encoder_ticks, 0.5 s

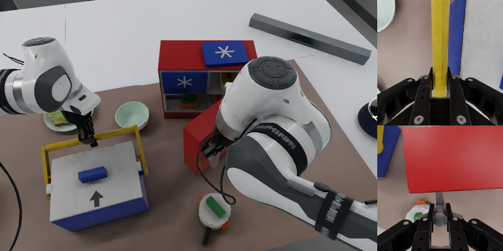R joints 14 -21 16 -130 6 121 4, 416 -140 250, 17 9 -98, 42 -91 -2, 20. L joints -13 22 -8 -88 -2 99 70, 588 216 150, -20 -3 -98, -98 -4 20, 22. Camera 135 9 834, 54 -13 -83, -23 -97 0
2208,1811,2228,571,2114,3419,2088,20,1896,2298,1953,1043,2022,3173,2843,22

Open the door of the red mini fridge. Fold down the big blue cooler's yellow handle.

2243,1642,2130,425,2132,3400,1865,0,1891,2350,1956,1078,2037,3159,2844,0
